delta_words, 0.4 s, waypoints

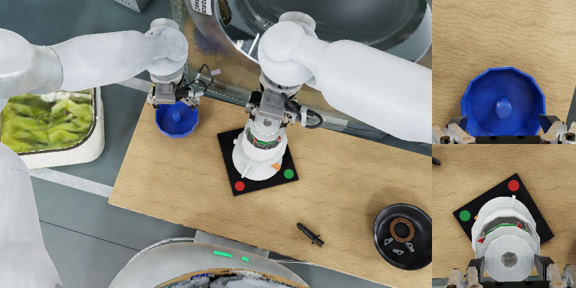R 112 882 349, 0 100 1, -96 0 27, 56. L -106 1055 454, 0 100 0, -100 0 2, 82. Camera 1264, 0 95 32, 100 0 0

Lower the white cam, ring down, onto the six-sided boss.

R down 37 tipaway 0 close 14 L right 0 tipaway 0 open 1
